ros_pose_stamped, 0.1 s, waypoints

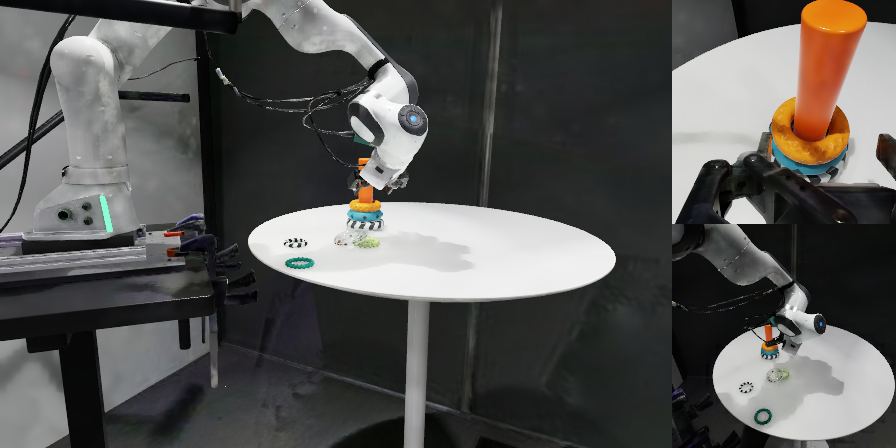R 648 70 111, 7 82 -57, 100 -9 0, 88. Camera 119 -1203 345, 31 92 -23, 95 -32 0
pose: {position: {x: 0.6475, y: 0.0698, z: 0.1107}, orientation: {x: -0.655, y: -0.597, z: -0.340, w: 0.314}}
gripper: {position: 0.0878}

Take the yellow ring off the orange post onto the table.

pose: {position: {x: 0.6488, y: 0.0851, z: 0.0748}, orientation: {x: -0.654, y: -0.599, z: -0.340, w: 0.312}}
gripper: {position: 0.0880}
